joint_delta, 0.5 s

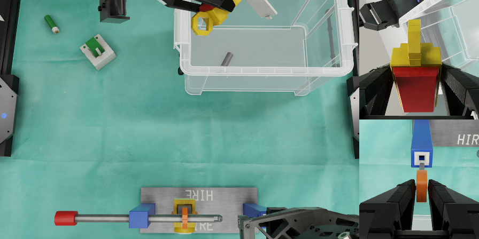R joints 32 6 0 0 85 -59, -201 -146 221, 1 0 -100, -1 100 0, 9. L joints 30 12 2 119 -53 2, 129 -51 256, -36 -77 -53, 35 41 -84, 44. Camera -132 2 687, 19 1 -98, 1 -100 -1

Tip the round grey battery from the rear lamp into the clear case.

R500500500500500500491 L440518370803445277488
